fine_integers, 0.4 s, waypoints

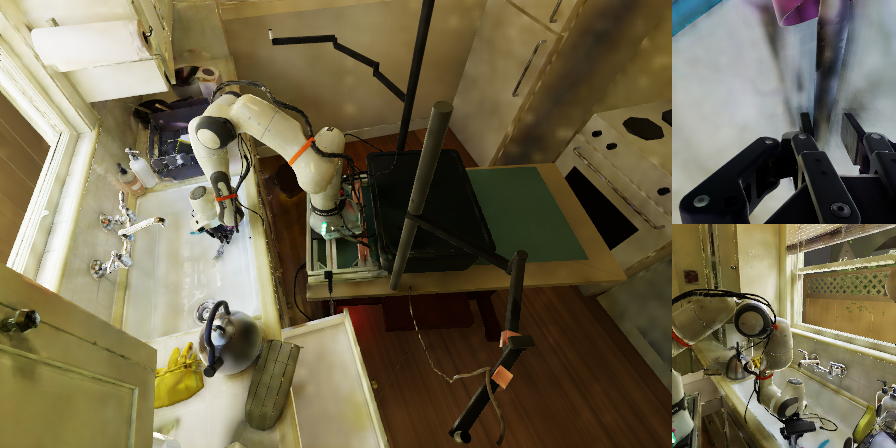R 478 -64 16, -2 1 -100, -98 22 2, 28. Camera -10 757 1273, -3 -58 -81, -100 4 0
47844,-6398,1569,19526,-24431,-315,2776

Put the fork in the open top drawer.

48124,-6421,1470,19556,-24516,2,2794
